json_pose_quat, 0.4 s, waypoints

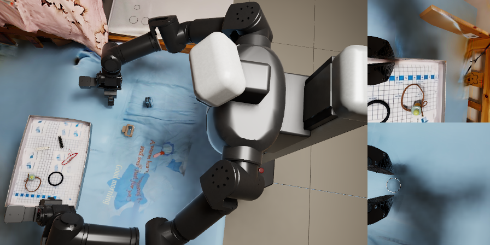R 569 -118 58, 26 2 -97, 19 -98 3, 37. L 648 410 276, 64 4 -77, 9 -100 2, 3. Camera 137 279 1263, 4 -26 -96, -99 -16 0
{"right": {"position": [0.569, -0.118, 0.058], "rotation": [0.005, 0.987, 0.096, 0.129], "gripper": 0.037}, "left": {"position": [0.648, 0.410, 0.276], "rotation": [0.005, -0.938, -0.046, -0.342], "gripper": 0.003}}

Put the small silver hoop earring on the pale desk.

{"right": {"position": [0.571, -0.120, 0.048], "rotation": [0.005, 0.987, 0.095, 0.130], "gripper": 0.038}, "left": {"position": [0.648, 0.410, 0.275], "rotation": [0.004, -0.938, -0.046, -0.342], "gripper": 0.000}}
